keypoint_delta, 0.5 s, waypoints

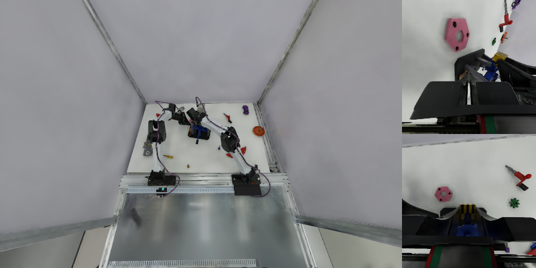R -13 861 618, 20 64 75, 98 -8 -19, 40. L -123 915 616, 79 60 13, 60 -80 2, 0. Camera 970, -2 87 49, 100 2 0

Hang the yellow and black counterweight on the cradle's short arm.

R498500498545488498467493514 L500500500503496500498504500
